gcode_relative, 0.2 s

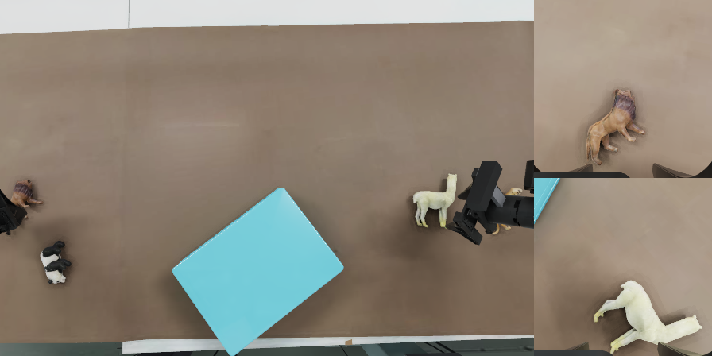R 431 -411 87, 19 52 -84, 85 -51 -12, 74. L 443 608 80, 48 13 -87, 26 -96 0, 65. Camera 409 8 865, 14 1 -99, -2 -100 -1

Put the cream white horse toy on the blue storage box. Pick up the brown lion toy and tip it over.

T1 G91 G1 X3.8 Y-6.4 Z-0.5 A-0.4 B-2.9 C3.8 S73.9
T2 G91 G1 X0.0 Y0.0 Z0.0 A0.0 B0.0 C0.0 S64.3
